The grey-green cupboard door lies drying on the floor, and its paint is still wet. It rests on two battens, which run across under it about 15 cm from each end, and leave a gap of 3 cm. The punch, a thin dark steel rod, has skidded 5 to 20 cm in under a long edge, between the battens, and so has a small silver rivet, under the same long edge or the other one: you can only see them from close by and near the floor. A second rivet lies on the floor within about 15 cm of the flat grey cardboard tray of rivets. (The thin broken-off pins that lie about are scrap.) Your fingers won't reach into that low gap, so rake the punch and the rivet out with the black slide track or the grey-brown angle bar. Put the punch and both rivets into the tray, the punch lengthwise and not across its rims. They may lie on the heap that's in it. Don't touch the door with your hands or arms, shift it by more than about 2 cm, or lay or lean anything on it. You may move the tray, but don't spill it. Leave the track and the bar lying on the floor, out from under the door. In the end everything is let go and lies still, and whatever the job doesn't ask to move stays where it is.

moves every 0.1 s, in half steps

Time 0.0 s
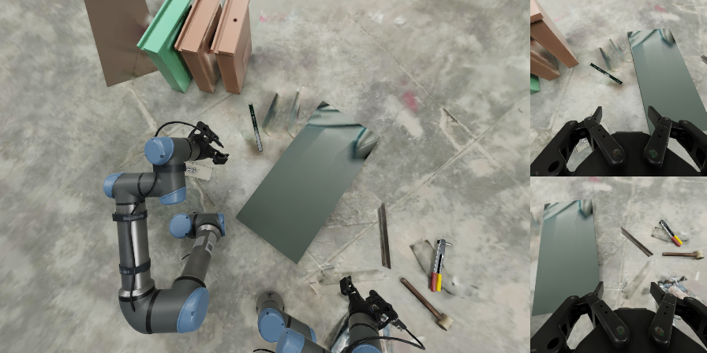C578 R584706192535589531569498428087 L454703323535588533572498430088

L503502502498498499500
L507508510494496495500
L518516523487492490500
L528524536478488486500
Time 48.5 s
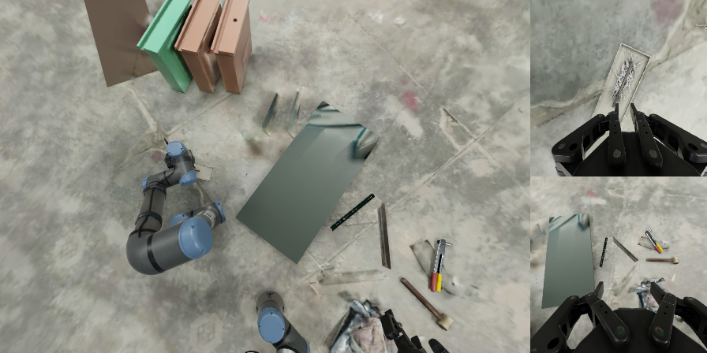C578 R598671178535589531569498428087 L395792328490599502476495597024

L499498502503466500500
hold
hold
hold
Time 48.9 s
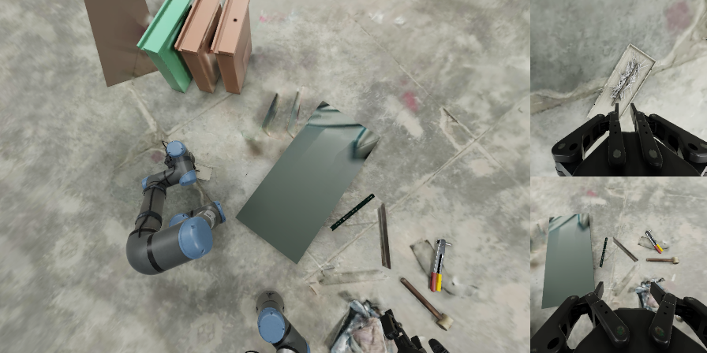C578 R598671178535589531569498428087 L395792328490599502469495595024

hold
L503500510501496498500
L516506535501488496500
L532514567502476491500
L549526592500470487500
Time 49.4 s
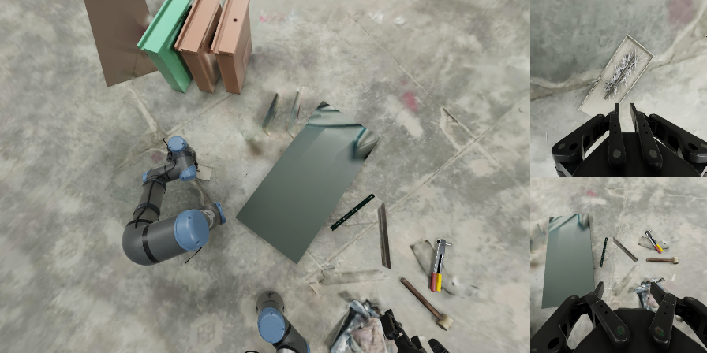C578 R598671178535589531569498428087 L398794336493600502460496592024

L557534598498466486500
L556536585497470488500
L541528558499480492500
L521514526500492497500
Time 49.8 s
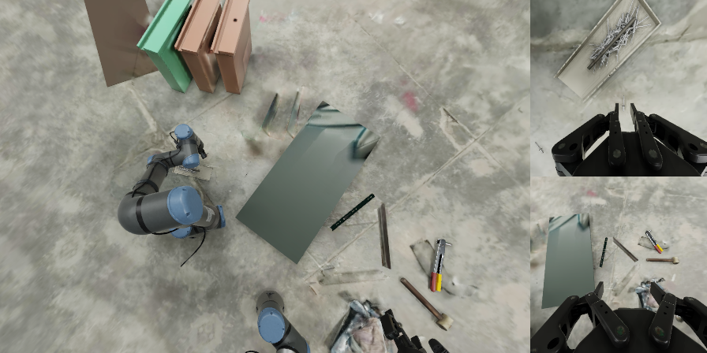C578 R598671178535589531569498428087 L407800349500600500446500584024

L505504506
hold
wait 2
L500506500
L500512500500502500500
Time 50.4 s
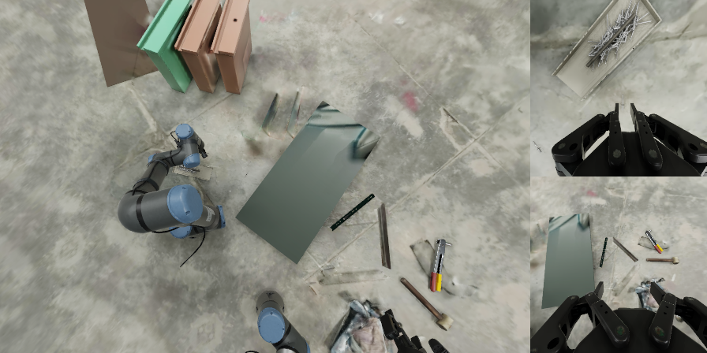C578 R598671178535589531569498428087 L407800350500600500446500584024

L498522499500506500500
L500526497500508500500
L500528497500506500500
L500526497500504500500
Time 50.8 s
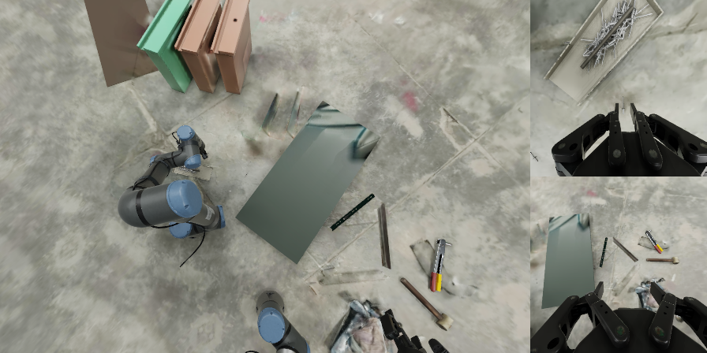C578 R598671178535589531569498428087 L407804350500600500449500586024

L500520497
L500516497
L501508498500500500476
L501504498500500500476
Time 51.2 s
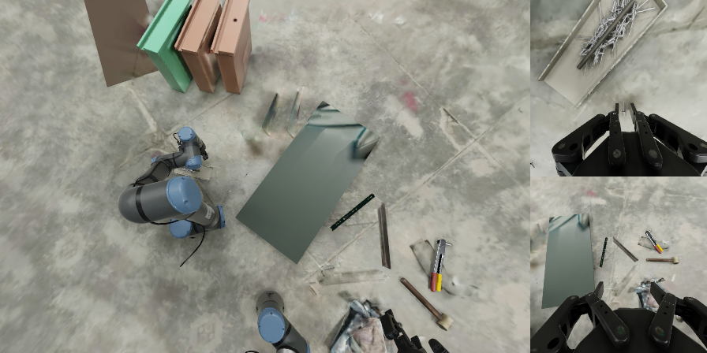C578 R598671178535589531569498428087 L407807349500600500449500586017

L500500500500500500477
L500502500500500500492
L500502500500500500494
L500500500500500500494
L501500498498500499494
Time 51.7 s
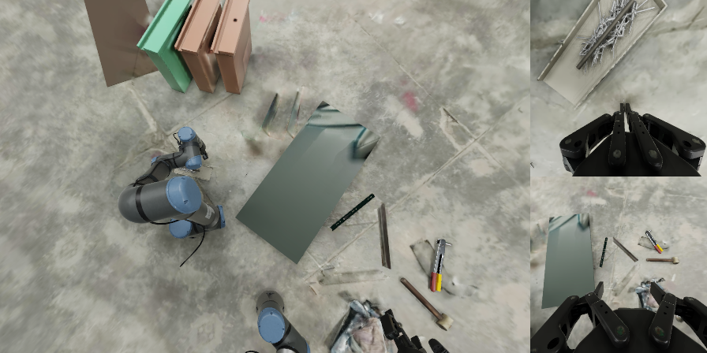C578 R598671178535589531569498428087 L407807349500600500449500586006

hold
hold
hold
hold
L500480500
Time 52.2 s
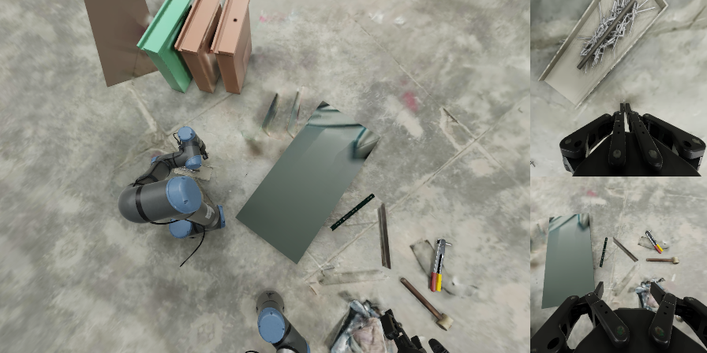C578 R598671178535589531569498428087 L407807349500600499449501586006

L500460500
L499434474
L500424447
L499446452
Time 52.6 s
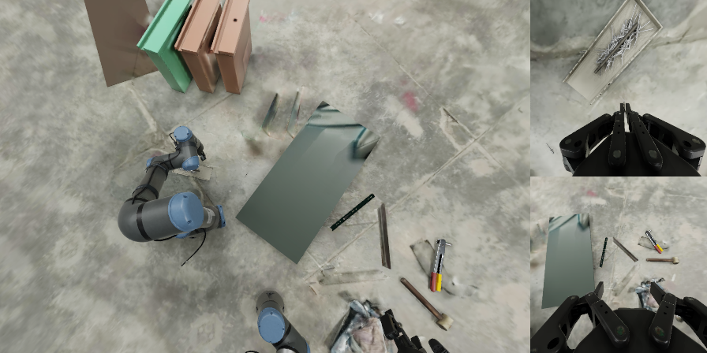C578 R598671178535589531569498428087 L407796344500600500449501586006

L500476480
hold
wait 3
L500502487500506500494
L500508460500520500494
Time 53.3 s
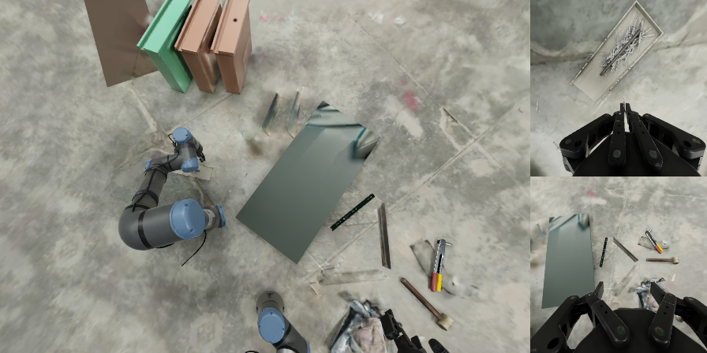C578 R598671178535589531569498428087 L407795341500600499451501587006

L500516423500538500494
L503522402502550501494
L505524404502548501494
L506518432500534500494
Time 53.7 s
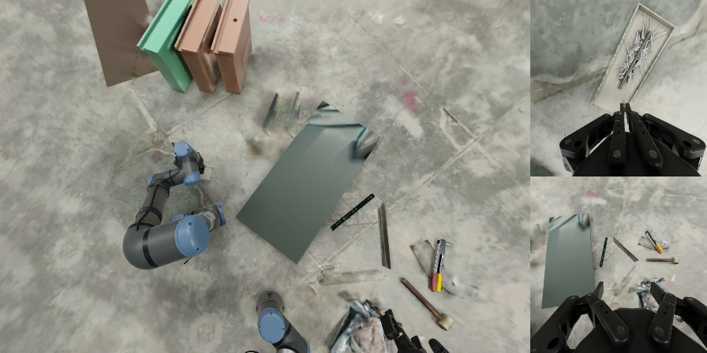C578 R598671178535589531569498428087 L408798326500600500477500597006

L502510467500516500494
L499502492
hold
hold
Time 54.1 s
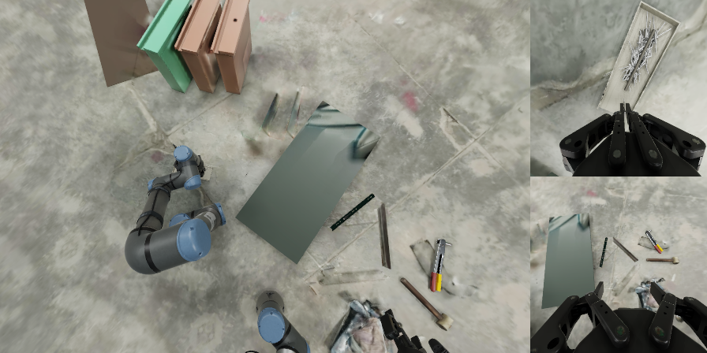C578 R598671178535589531569498428087 L408799323500600500482500598006

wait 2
L501506498
L501512498
L500518500
L500522500
L500522500
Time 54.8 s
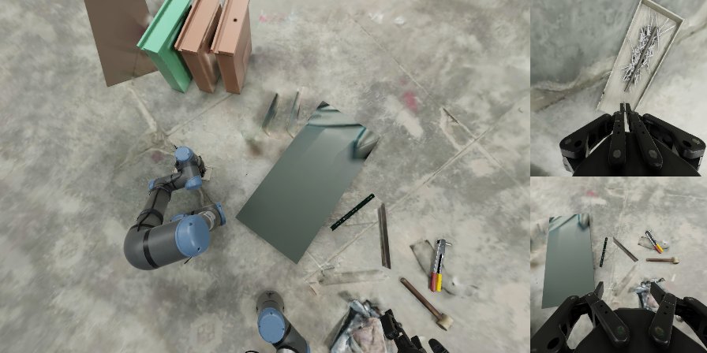C578 R598671178535589531569498428087 L408802323500600500482500598006

L501522498
L501516498
L501514498
L500506500500500500514
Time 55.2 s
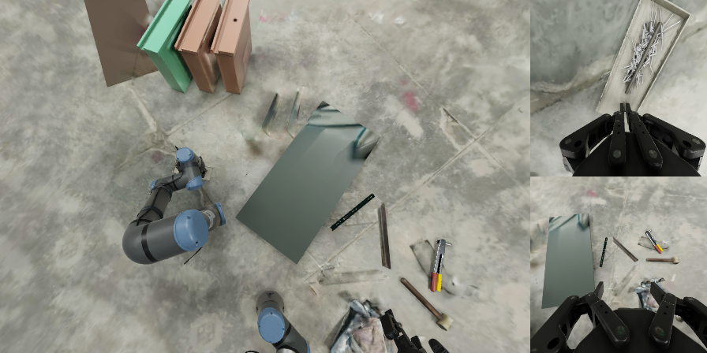C578 R598671178535589531569498428087 L408805323500600500482500598006

L500504500500500500510
L500500500500500500510
hold
hold
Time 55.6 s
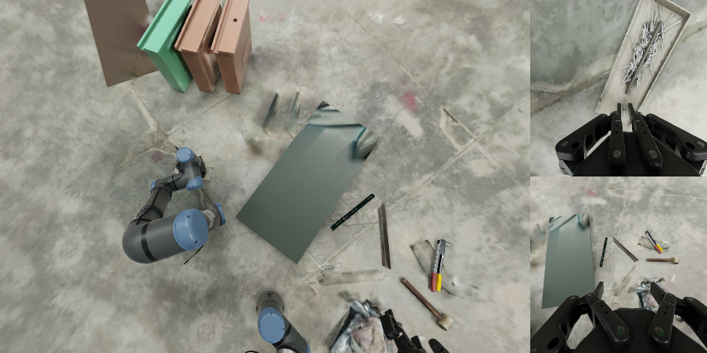C578 R598671178535589531569498428087 L408805323500600500482500598016

hold
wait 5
L500480500
L500460500
L520442500500482500508
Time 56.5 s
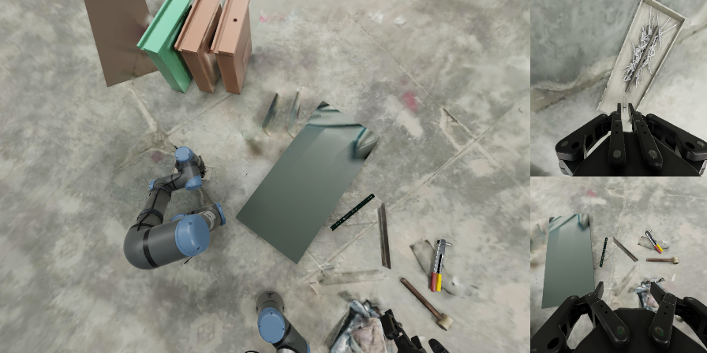C578 R598671178535589531569498428087 L408801323500600500481500598016

L540440497500466500508
L536460499500438500508
L514482501500422500500
L499500502500408500500
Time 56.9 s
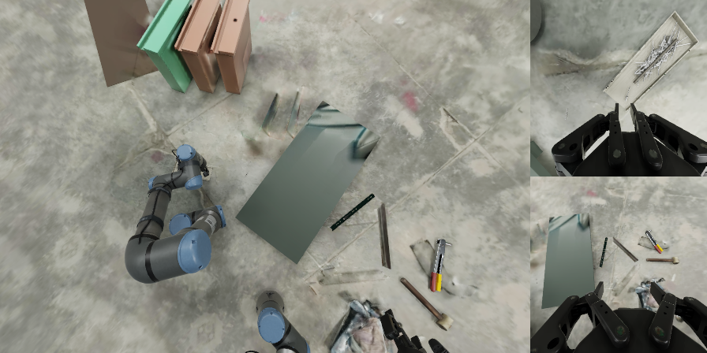C578 R598671178535589531569498428087 L413795322500600499445501583024

L499500502500408500500
L500500500502442501500
L502500501500476500500
hold
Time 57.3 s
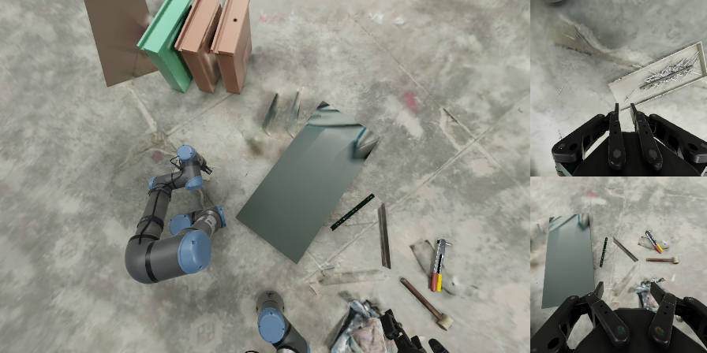C578 R598671178535589531569498428087 L413795322500600500421500561024

hold
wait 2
L510500503
L540500510
L585502516
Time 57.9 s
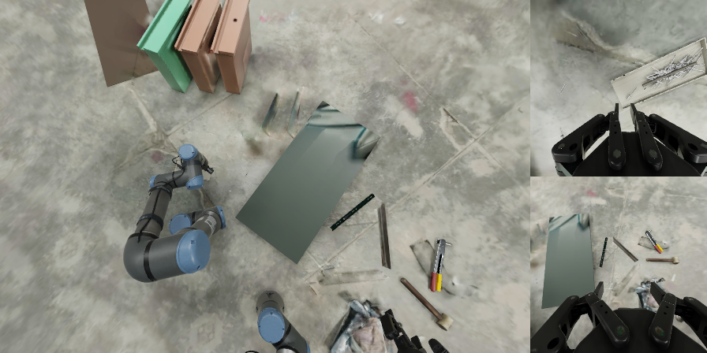C578 R598671178535589531569498428087 L417795323500600499421501561024

L631506518
L664510508
L685514494
L688518473
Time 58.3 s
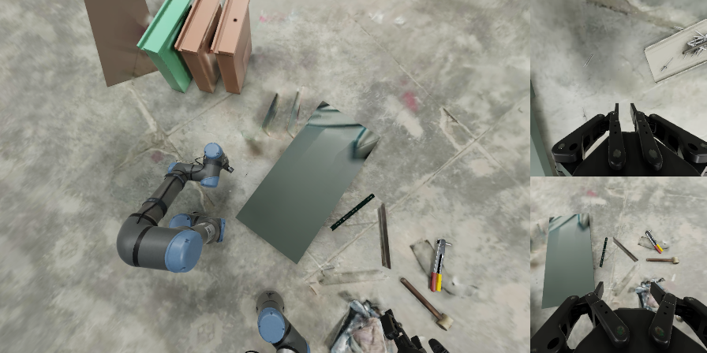C578 R598671178535589531569498428087 L446797324500600499421500561024

L674522461
L641520456
L592514467
L542506481
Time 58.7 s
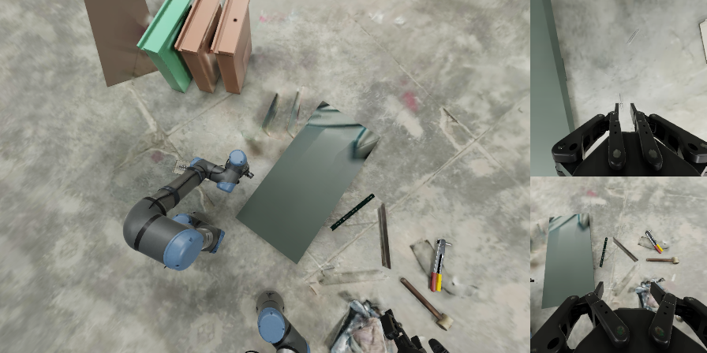C578 R598671178535589531569498428087 L469800317500600499421500561024

L511502496
hold
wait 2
L500506497502496501500
L498514496502492501500
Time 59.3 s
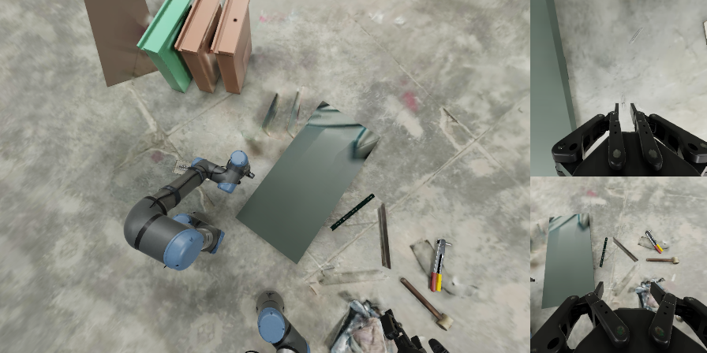C578 R598671178535589531569498428087 L470800317500600500420500560024

L496522492500486500500
L496526492500486500500
L496528495500490500500
L497526498
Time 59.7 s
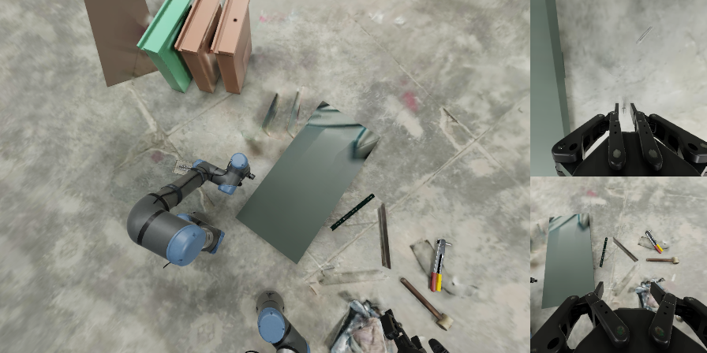C578 R598671178535589531569498428087 L470805316500600500416500554024

L498520499
L498514499
L498508499500500500476
L500504497500500500476
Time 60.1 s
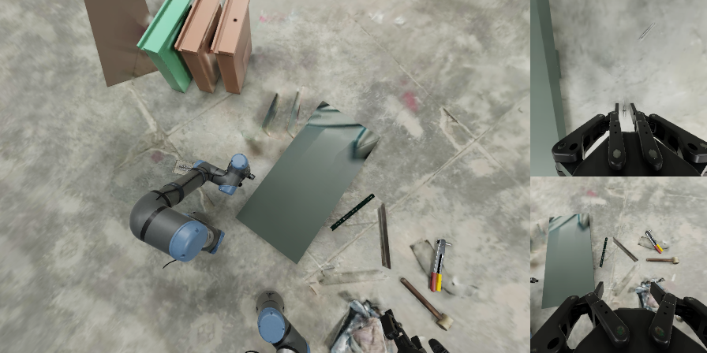C578 R598671178535589531569498428087 L470807316500600500416500554017

L500502497500500500477
L498502499500500500492
L498502499500500500494
L498502499498500499494
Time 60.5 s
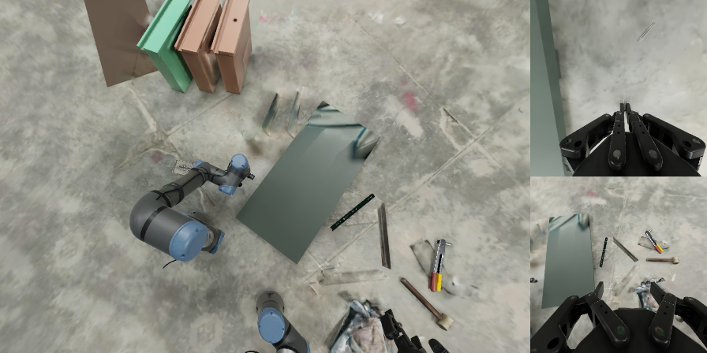C578 R598671178535589531569498428087 L470807316500600501416500554006

L500502497497500500494
hold
hold
hold
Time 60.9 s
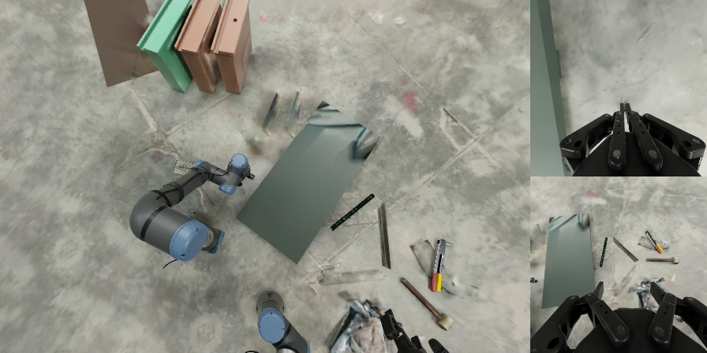C578 R598671178535589531569498428087 L470807316500600500416500554006

hold
L498482499
L498462499
L472434501
L445422504
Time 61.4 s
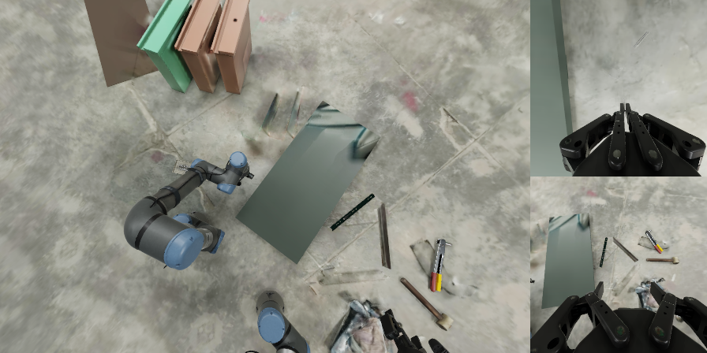C578 R598671178535589531569498428087 L467799316500600499416500555006

L452444504
L479478502
hold
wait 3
L490500503500492500494
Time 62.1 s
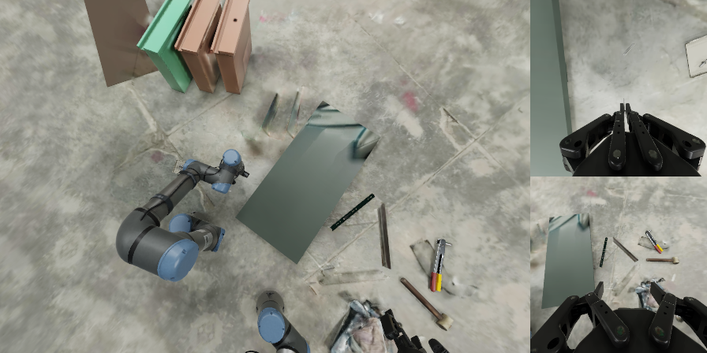C578 R598671178535589531569498428087 L463795317500600499416500554006

L463502512500474500494
L424502525502450501494
L386504532502426501494
L360506530502408501494
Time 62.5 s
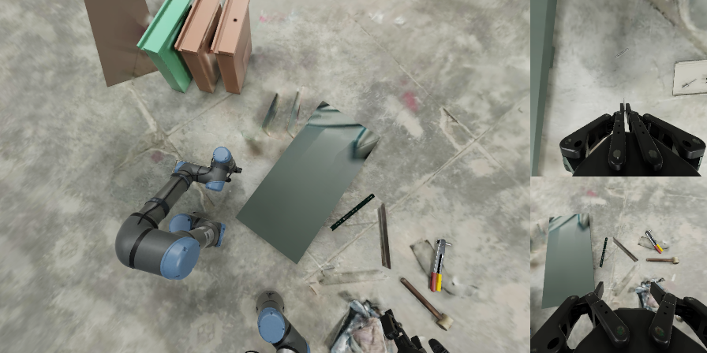C578 R598671178535589531569498428087 L448795321499600500403500523006

L346508522501394498494
L341510508501390498494
L348512496501390498494
L365512484500398500494
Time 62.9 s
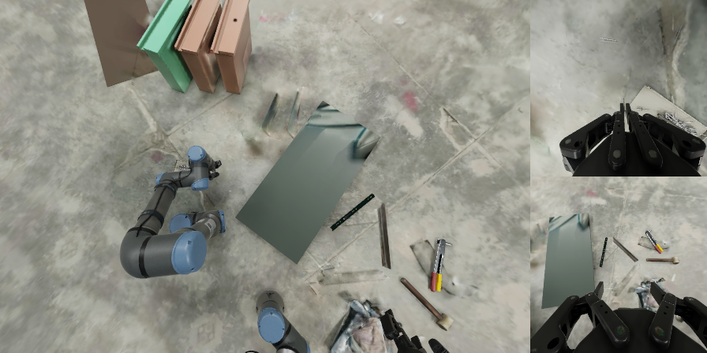C578 R598671178535589531569498428087 L420797322500600500410500457006

L388512479500410500494
L414510478500430500494
L446508485500454500494
L478502493500480500494
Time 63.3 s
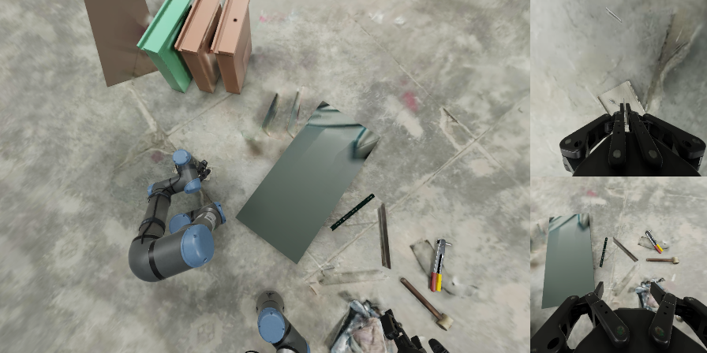C578 R598671178535589531569498428087 L406799319500600500434500424006

L496500499
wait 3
L500504500
L503510500
L506518499
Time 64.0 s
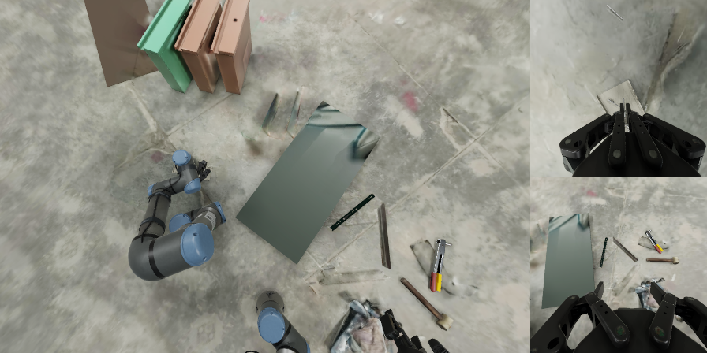C578 R598671178535589531569498428087 L406800318500600500435500424006

L506522499
L504522498
L501520498
L501516498
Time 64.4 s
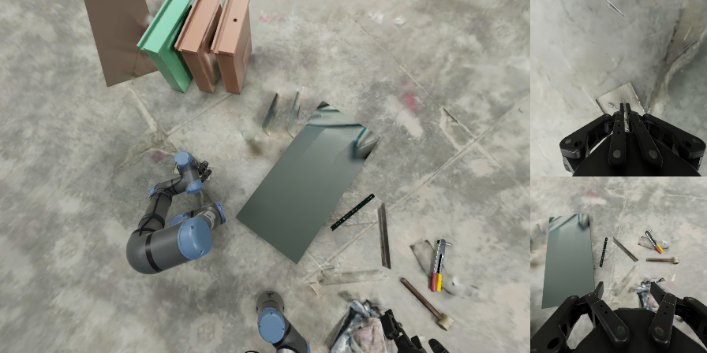C578 R598671178535589531569498428087 L406804318500600500435500424006

L502512501
L502506501500500500514
L501502498500500500510
L501500498500500500510
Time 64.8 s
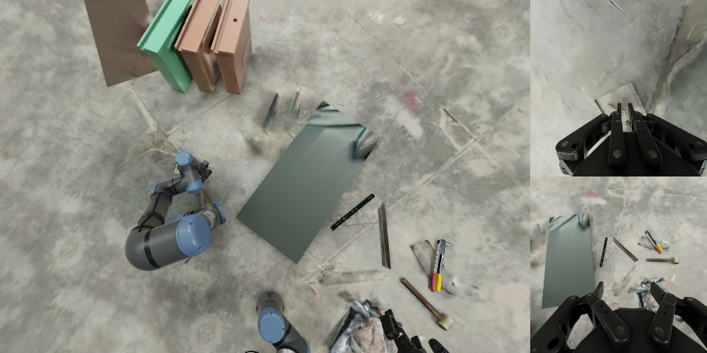C578 R598671178535589531569498428087 L406805318500600500435500424017

hold
hold
hold
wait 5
L500480500
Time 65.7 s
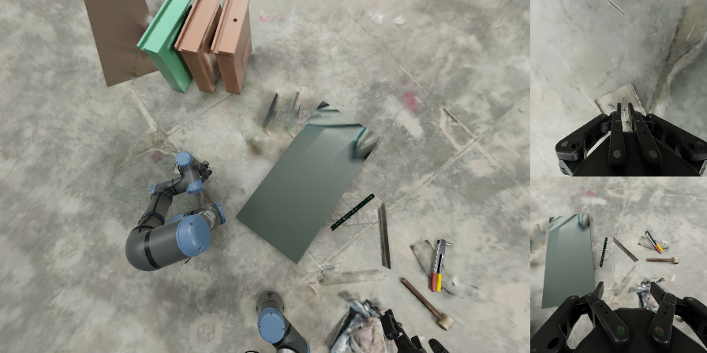C578 R598671178535589531569498428087 L407805318500600500435500424016

L500460500
L499426502502500501540
L499408502502500501540
L499394502502500501540
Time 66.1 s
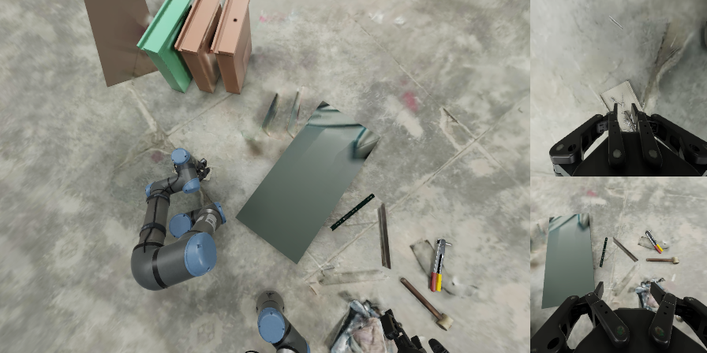C578 R598671178535589531569498428087 L407792318500600500435500424035

L499394502500500500540
L499432502500500500540
L499470502500500500528
L500500500500500500516
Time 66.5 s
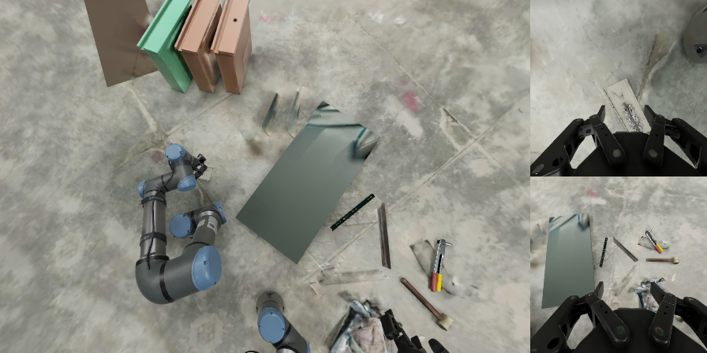C578 R598671178535589531569498428087 L407781318500600500435500424079

hold
hold
hold
hold
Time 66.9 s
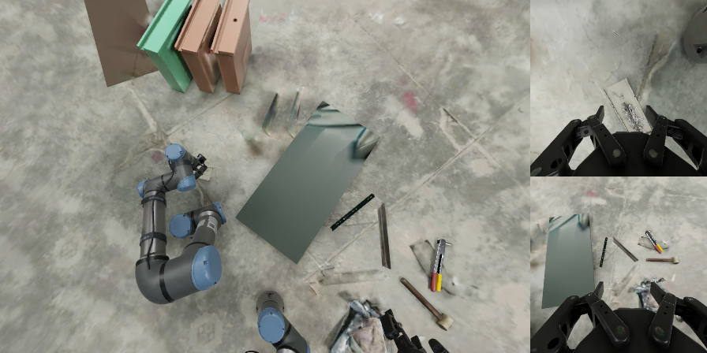C578 R598671178535589531569498428087 L407781318500600500435500424081

hold
hold
hold
hold
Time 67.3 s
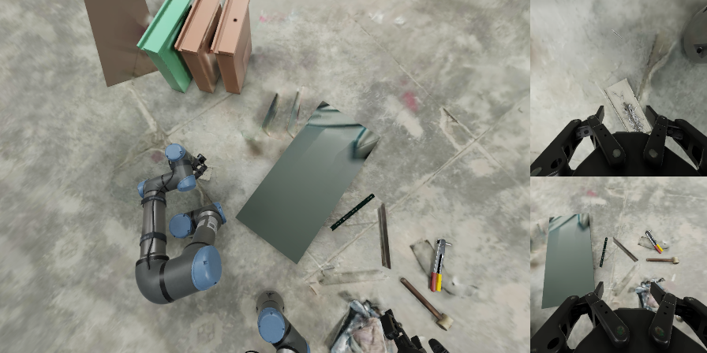C578 R598671178535589531569498428087 L407781318500600500435500424081

hold
hold
hold
hold
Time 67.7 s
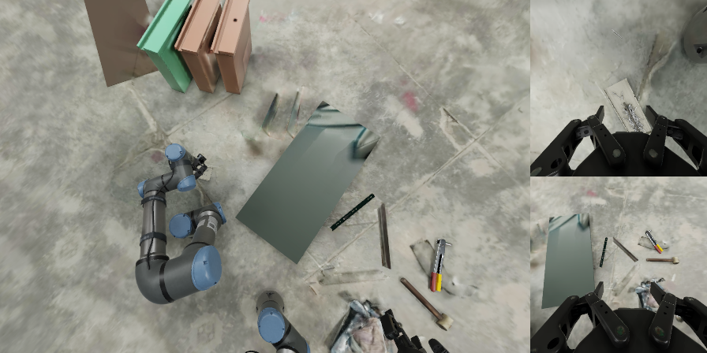C578 R598671178535589531569498428087 L407781318500600500435500424081

done
